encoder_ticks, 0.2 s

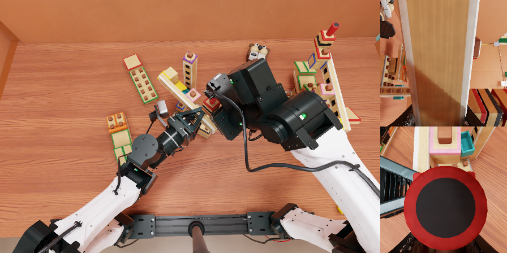R joints 34 82 91 -69 -6 -6, 274 -45 284, 37 37 -86, 67 -74 -3, 30. L joints -34 72 24 49 15 -91, 295 -1 247, 66 -75 3, -1 2 100, 31. Camera 60 34 796, 34 -1 -94, -3 -100 0
2433,2983,3089,1266,1976,1975,30,1664,2863,2325,2603,2219,1016,31

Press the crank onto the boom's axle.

2433,3003,3081,1254,1976,1974,0,1663,2853,2336,2611,2218,1004,0
